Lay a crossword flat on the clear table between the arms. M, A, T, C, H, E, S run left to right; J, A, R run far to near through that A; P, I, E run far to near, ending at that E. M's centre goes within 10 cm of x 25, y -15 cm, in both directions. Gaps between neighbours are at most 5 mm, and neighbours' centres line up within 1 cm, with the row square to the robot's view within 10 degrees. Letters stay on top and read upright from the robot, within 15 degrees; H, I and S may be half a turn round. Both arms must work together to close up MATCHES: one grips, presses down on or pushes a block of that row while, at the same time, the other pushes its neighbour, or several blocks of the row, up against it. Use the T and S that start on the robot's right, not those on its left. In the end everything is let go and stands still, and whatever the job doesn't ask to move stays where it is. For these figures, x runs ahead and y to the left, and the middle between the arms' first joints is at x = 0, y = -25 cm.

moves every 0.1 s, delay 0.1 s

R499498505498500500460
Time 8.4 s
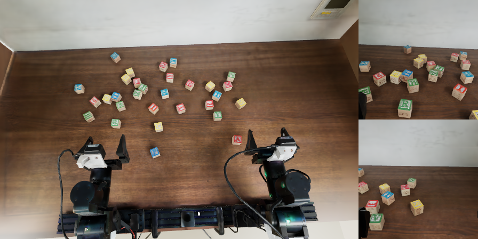C568 R567650302496510599600497504102 L442651296495510599600493506102

R498497509497499499460
R495499523491499498480
R491497534488497498500
R488501548482496497500
R487502556480496496500
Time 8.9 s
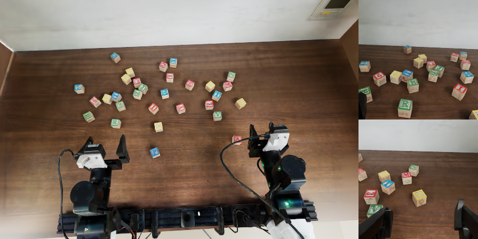C568 R565657310494527596600496507062 L442651296495510599600493506102

R484503563478495495500
R483503567477495495500
R483502570477494495500
R482503571478494495500
R481504572479494496500
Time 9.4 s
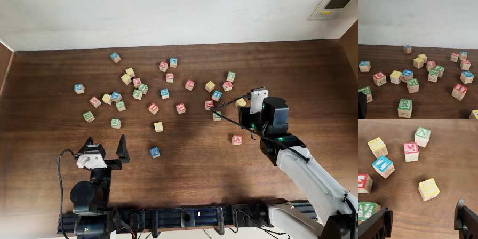C568 R560668333493568573599495515062 L442651296495510599600493506102

R480505572478493496500
R481505568479493496500
R481505564482493497500
R482507555485494498500
R483510548487494499500
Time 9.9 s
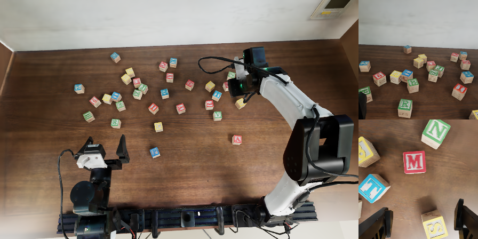C568 R555677356495593537597496523062 L442651296495510599600493506102

R485509538491495500500
R486507532496496501500
R489501522500497501500
R490498516502497501500
R491498510501497501500
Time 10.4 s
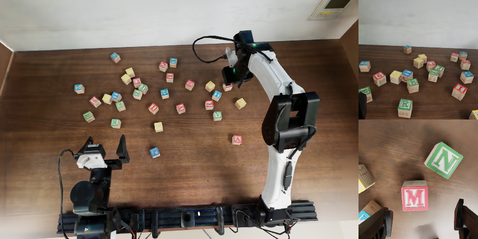C568 R553683366496597523596497526062 L442651296495510599600493506102

R492500507
R492503505
R493504503500498502500
R493504503
R493505502
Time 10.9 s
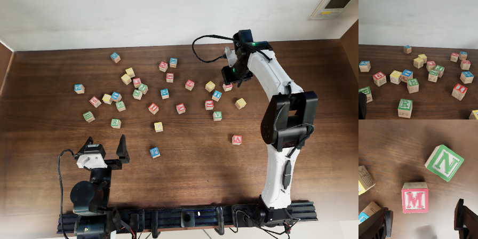C568 R553683367496597522596497527062 L442651296495510599600493506102

R493505502
R493505502
R494505502
R494505502
R494505501
R495504500
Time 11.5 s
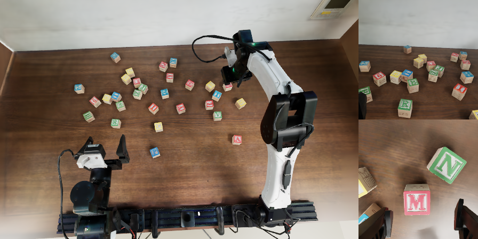C568 R552684367495597522596498528062 L442651296495510599600493506102

R497501501
hold
hold
hold
R501499501
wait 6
R500502503
R500504505501500499500
R500509505
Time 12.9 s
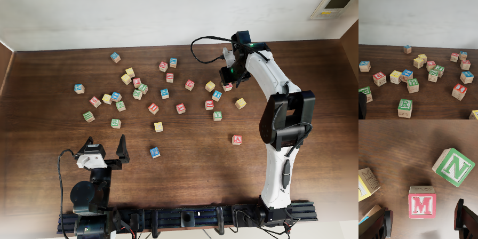C568 R551685367494597522596499529062 L442651296495510599600493506102

R501511504500499499500
R501514500498499499500
R501517498496500499500
R501518498496500499500
R501517500497500499500
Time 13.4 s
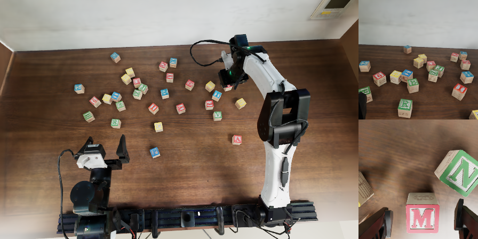C568 R551691368495598519595499530062 L442651296495510599600493506102

R501511502
R501507503
R500501504
hold
hold
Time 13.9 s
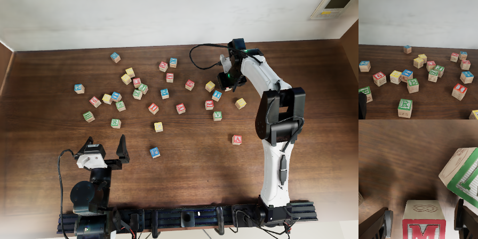C568 R551696367495598518595500530062 L442651296495510599600493506102

hold
R501500500499500499460
R501500500499500499460
R501500501500500499477
R501499501500500499488
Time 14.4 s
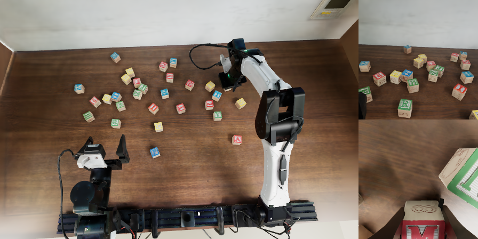C568 R551696367495598517595500530030 L442651296495510599600493506102

R501499500500500499488
R500499500500500500488
R500487502
R500476503502500500490
R499464506504500500490
R499458506505500500490
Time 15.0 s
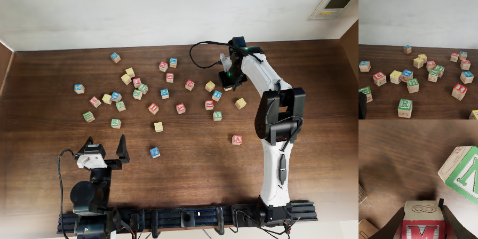C568 R551694367495599516595500530030 L442651296495510599600493506102

R495450503507501501490
R491446500507502501490
R478449482507503501490
R466451472508505501490
R457462455506507501490
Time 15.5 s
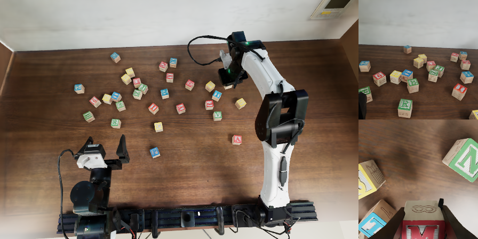C568 R547685364496599515595500530030 L442651296495510599600493506102

R454476447504508501490
R455487441502510501490
R457489440501511501490
R457486440502512501490
R457484442504513502490
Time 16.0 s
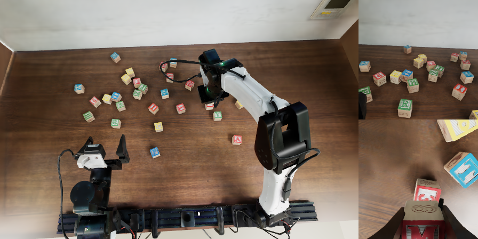C568 R526682341497599515596499527030 L442651296495510599600493506102

R457484442504513502490
R458486442503514502490
R460488443503514502490
R462489444503514502490
R465495449502514501490
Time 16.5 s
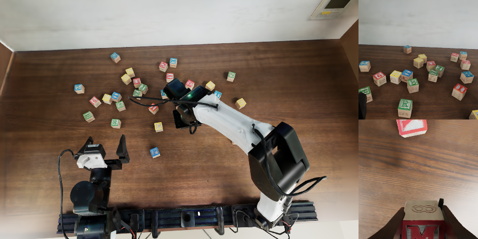C568 R505681316498599515598499521030 L442651296495510599600493506102

R468501454502514501490
R479512467502513501490
R489524476501512499490
R501530487501510498490
R507531492500508497490
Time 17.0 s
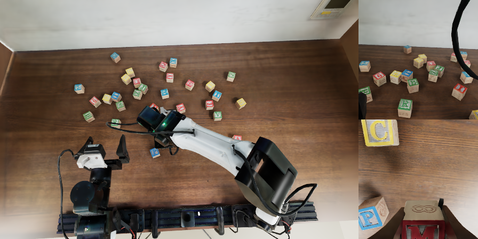C568 R490684301497599516599501512030 L442651296495510599600493506102

R511522494500505497490
R510514496500504497490
R509508497500503497490
R508506497501503498490
R507505497501502498490
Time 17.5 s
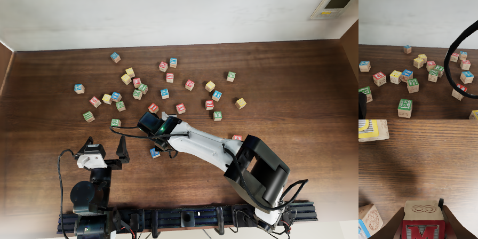C568 R491690300499599515600500508030 L442651296495510599600493506102

R507504497
R507504497
R506503498
R503500499
R501498500
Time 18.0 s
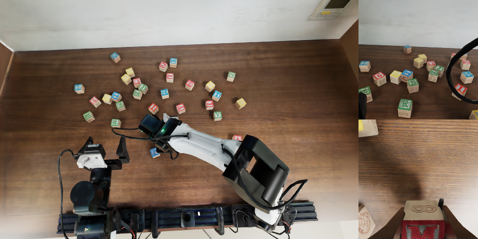C568 R493692299501599515600498507030 L442651296495510599600493506102

R500497501
R499497501
R499497501
R499497501
R499497501
R500497500
R499497500
R499497500
R499497501
R499497501
R499499501
R499502501
R499506501
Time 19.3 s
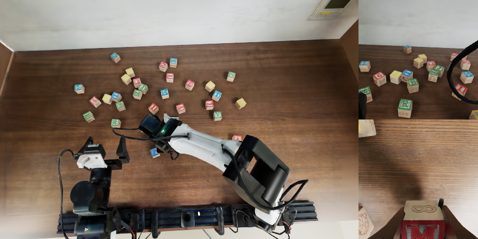C568 R493692299501599516600498507030 L442651296495510599600493506102

R500509500
R501511500
R503512499
R504513498
R504513498498500498490
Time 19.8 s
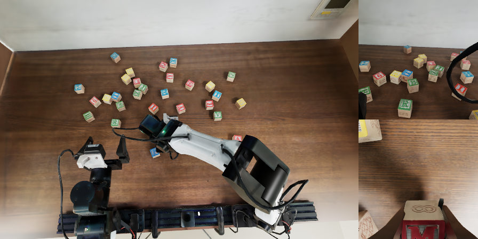C568 R492693300499598518600500507030 L442651296495510599600493506102

R503511499
R503510499498500498490
R504510498498500497490
R504510498498500497490
R504510499498500497490
R504510498498500497490
R504510499498500498490
R503508499
